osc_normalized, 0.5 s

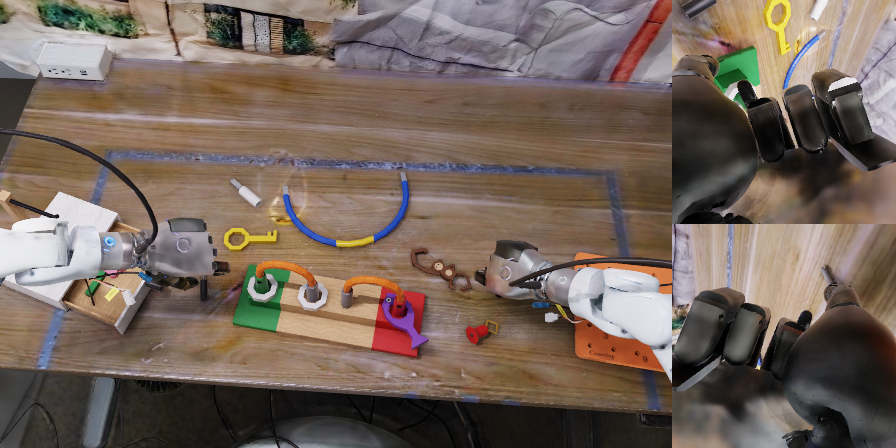R 534 -296 53, 46 -20 -87, -40 -92 0, 25, tips 0 -143 243, -1 -179 243, 9 -146 145, 33 -145 138, 48 -147 128. L 467 225 111, 28 1 -96, 48 -87 14, 26, tips -36 151 231, -36 185 230, -13 155 133, 7 158 128, 24 168 121. Camera -8 -32 1105, 51 4 -86, 8 -100 0

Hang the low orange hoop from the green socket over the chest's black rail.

[-0.005, -0.001, -0.010, 0.000, 0.000, 0.000, 0.38, 0.000, 0.000, 0.000, 0.000, 0.000, 0.000, 0.000, 0.000, 0.000, 0.000, 0.000, 0.000, 0.000, 0.000, 0.000, 0.028, -0.174, 0.147, -0.287, 0.263, 0.404, 0.39, 0.000, 0.000, 0.000, 0.000, 0.000, 0.000, 0.000, 0.000, 0.000, 0.000, 0.000, 0.000, 0.000, 0.000, 0.000]
